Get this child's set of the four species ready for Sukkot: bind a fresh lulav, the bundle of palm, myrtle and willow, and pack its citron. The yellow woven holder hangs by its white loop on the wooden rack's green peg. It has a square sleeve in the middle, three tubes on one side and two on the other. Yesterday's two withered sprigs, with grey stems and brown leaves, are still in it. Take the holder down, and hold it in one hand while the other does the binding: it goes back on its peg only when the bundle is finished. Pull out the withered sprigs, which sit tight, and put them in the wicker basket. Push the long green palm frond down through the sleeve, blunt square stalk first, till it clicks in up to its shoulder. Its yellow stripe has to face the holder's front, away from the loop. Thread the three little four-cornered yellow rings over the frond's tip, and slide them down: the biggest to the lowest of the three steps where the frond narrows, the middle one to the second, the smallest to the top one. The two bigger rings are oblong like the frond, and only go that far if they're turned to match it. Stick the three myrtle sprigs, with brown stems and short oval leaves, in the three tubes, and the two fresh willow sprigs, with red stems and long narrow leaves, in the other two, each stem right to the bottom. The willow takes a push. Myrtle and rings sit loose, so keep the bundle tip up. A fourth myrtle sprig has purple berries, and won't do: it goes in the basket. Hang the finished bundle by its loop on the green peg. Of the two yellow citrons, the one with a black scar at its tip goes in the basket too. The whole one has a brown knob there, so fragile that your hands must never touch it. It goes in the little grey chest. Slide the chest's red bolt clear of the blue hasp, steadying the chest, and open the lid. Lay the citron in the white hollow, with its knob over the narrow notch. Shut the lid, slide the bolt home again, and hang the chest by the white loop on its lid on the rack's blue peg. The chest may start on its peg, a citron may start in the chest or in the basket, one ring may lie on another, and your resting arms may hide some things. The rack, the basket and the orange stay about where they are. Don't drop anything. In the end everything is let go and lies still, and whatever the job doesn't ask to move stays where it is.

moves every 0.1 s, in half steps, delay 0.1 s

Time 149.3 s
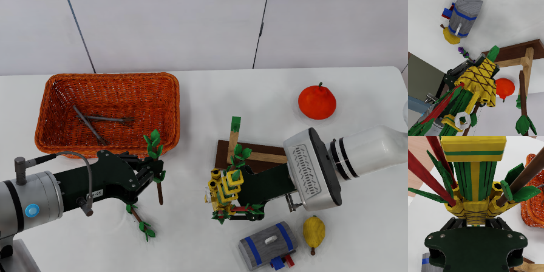C560 R505649305420560491474480595024e595574273 L487617309576543549438525574005e384558242

L532448496529520486495
L534448496529520486495
L532448498531520488495
L534446498531520488495e509510522
L536472496524516491495e513518527
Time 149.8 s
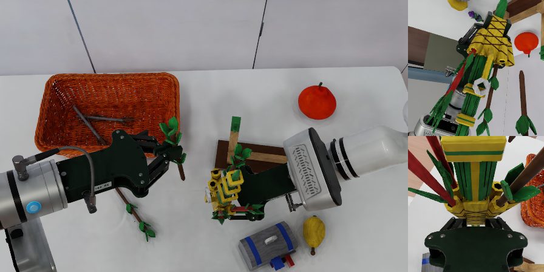C560 R505649305420560491474480595024e595574273 L494605309587522543454507589005e385565241

L536492494514510491495
L528502492508506494495
L518508495
L512514497
L510514495e507506510
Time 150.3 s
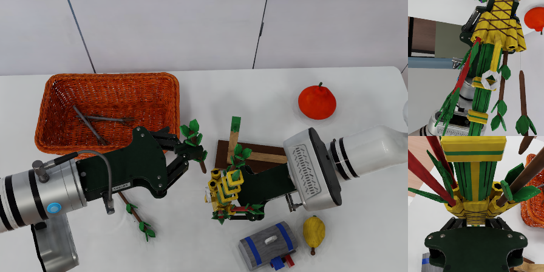C560 R505649305420560491474480595024e595574273 L500604308591513539460500592005e387570245

L508512496e505502510
L506508500
L508510500
L508510498
L506506498
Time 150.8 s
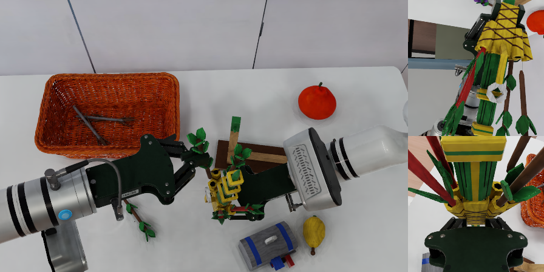C560 R505649305420560491474480595024e595574273 L503607307591513539460500592005e389572246

L502504500
hold
hold
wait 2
L500506498
L502512498502500502495
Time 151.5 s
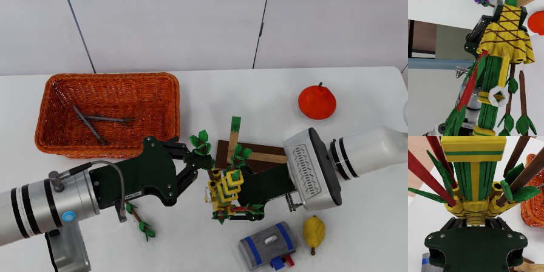C560 R505649305420560491474480595024e595574273 L503608307591513539460500592005e389573246

L502512498
L502512500
L502514500
L502510500
L502510500
